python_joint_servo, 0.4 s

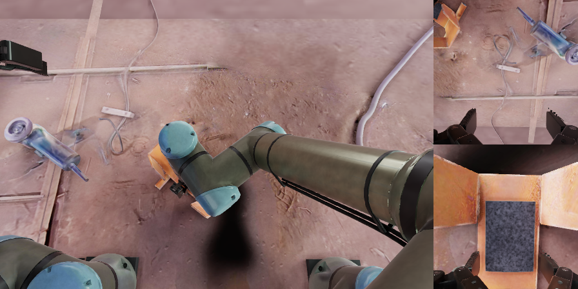R joints 128 -73 125 -142 -91 -14, 283 89 16, 0 0 -100, -80 60 0, 78. L joints 73 -127 113 -103 -82 -16, 369 362 420, 45 1 -89, -2 100 0, 87. Camera 76 8 766, 40 1 -92, 1 -100 -1
right.servo_j([2.235, -1.282, 2.183, -2.480, -1.585, -0.253])
right.gripper.move(0.078)
left.servo_j([1.268, -2.214, 1.974, -1.793, -1.440, -0.278])
left.gripper.move(0.087)

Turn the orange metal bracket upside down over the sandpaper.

right.servo_j([2.232, -1.377, 2.143, -2.344, -1.584, -0.254])
